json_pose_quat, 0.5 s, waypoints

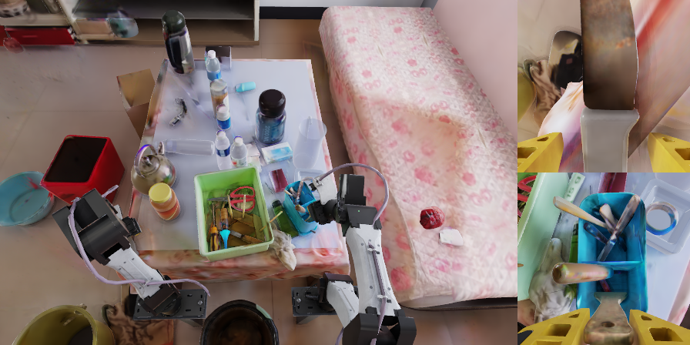R 246 -211 209, 53 24 -81, 40 -91 -1, 24. L 228 436 12, 6 4 -100, 52 -86 0, 56. Camera -134 -1 998, 54 -3 -84, -2 -100 2
{"right": {"position": [0.246, -0.211, 0.209], "rotation": [0.067, -0.932, -0.195, -0.298], "gripper": 0.024}, "left": {"position": [0.228, 0.436, 0.012], "rotation": [0.009, -0.963, -0.269, -0.033], "gripper": 0.056}}

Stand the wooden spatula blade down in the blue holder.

{"right": {"position": [0.248, -0.211, 0.208], "rotation": [0.064, -0.928, -0.195, -0.309], "gripper": 0.000}}
